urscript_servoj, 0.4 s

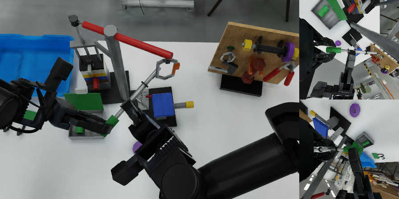R joints -69 -17 125 -112 24 71 12, 433 76 228, 72 39 -58, 30 57 76, 15. L joints -27 45 -35 -93 46 67 -46, 373 142 211, -8 -73 -68, -56 -53 64, 26. Camera 171 15 1012, 33 0 -94, 1 -100 0
servoj([-1.2000, -0.2977, 2.1875, -1.9626, 0.4189, 1.2362, 0.2011]) # right
rq_move(218) # right
servoj([-0.4773, 0.7815, -0.6110, -1.6290, 0.8044, 1.1610, -0.7960]) # left
rq_move(190) # left

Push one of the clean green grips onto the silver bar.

servoj([-1.1940, -0.2897, 2.1903, -1.9736, 0.4224, 1.2126, 0.1932]) # right
rq_move(255) # right
servoj([-0.4791, 0.7751, -0.6047, -1.6334, 0.8071, 1.1473, -0.7921]) # left
rq_move(224) # left
